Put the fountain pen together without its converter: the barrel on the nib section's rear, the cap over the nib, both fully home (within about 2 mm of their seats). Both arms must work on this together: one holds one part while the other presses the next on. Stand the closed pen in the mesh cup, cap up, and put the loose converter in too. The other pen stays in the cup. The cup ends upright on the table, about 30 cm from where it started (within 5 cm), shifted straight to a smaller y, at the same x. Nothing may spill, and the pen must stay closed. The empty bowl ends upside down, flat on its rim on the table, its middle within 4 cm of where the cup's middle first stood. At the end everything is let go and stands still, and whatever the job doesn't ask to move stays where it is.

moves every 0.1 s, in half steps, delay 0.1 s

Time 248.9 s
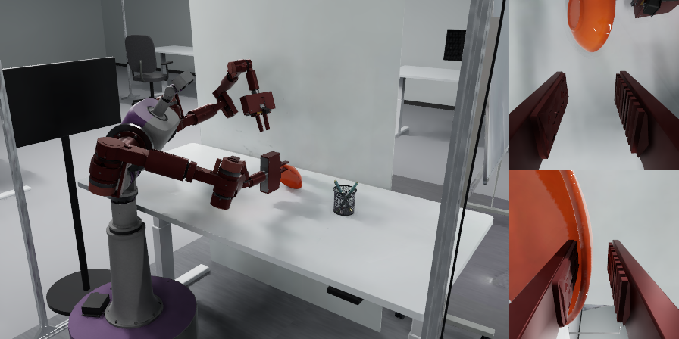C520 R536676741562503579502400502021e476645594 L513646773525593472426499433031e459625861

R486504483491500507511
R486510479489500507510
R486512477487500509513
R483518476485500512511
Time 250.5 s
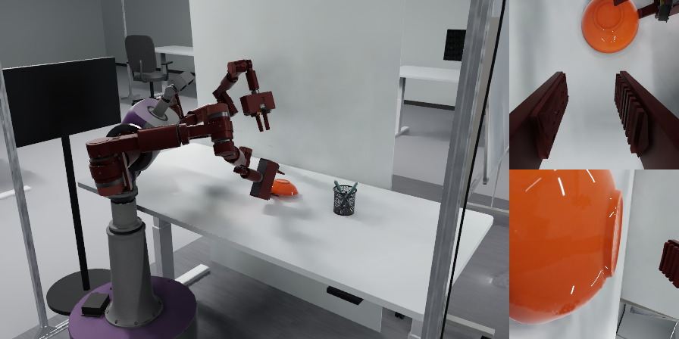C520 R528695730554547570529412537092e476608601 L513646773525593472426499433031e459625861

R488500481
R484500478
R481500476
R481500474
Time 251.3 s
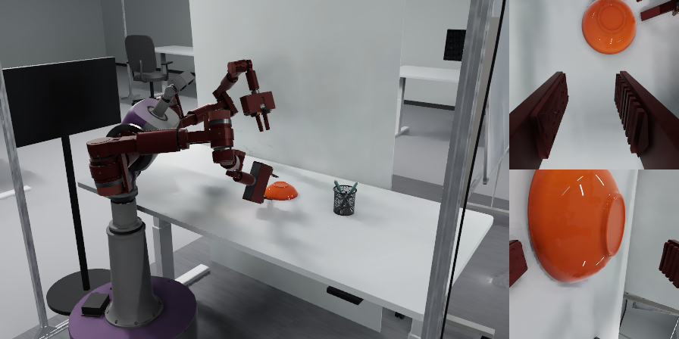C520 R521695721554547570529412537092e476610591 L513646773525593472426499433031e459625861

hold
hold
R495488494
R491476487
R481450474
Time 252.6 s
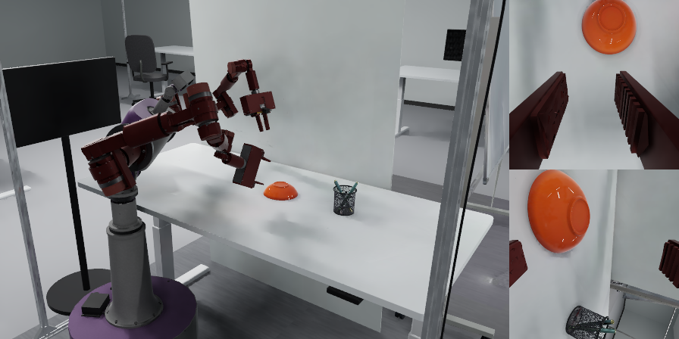C520 R512673709554547570529412537092e467588579 L513646773525593472426499433031e459625861

hold
hold
hold
hold
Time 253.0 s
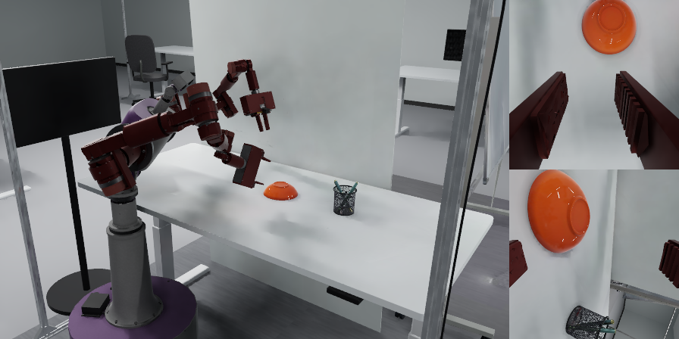C520 R512673709554547570529412537092e467588579 L513646773525593472426499433031e459625861

hold
hold
hold
hold
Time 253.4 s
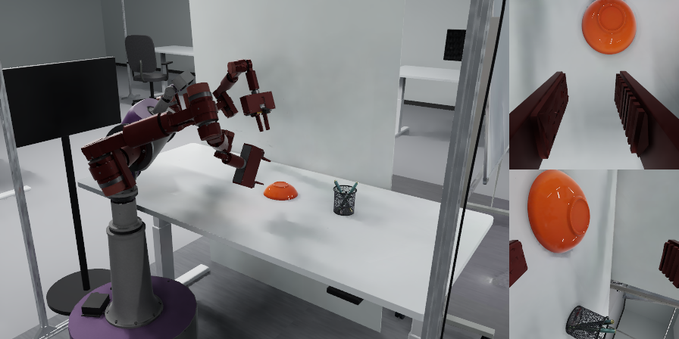C520 R512673709554547570529412537092e467588579 L513646773525593472426499433031e459625861

hold
hold
hold
hold
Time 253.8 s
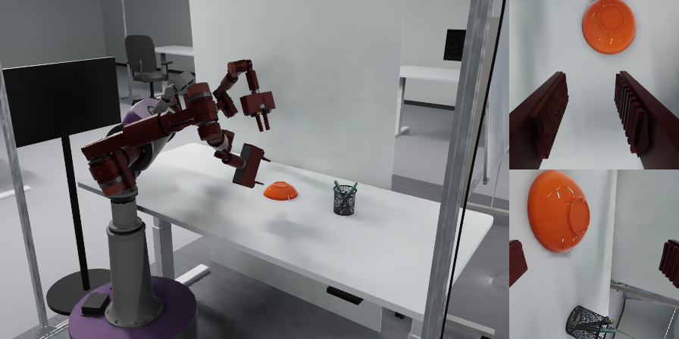C520 R512673709554547570529412537092e467588579 L513646773525593472426499433031e459625861

done
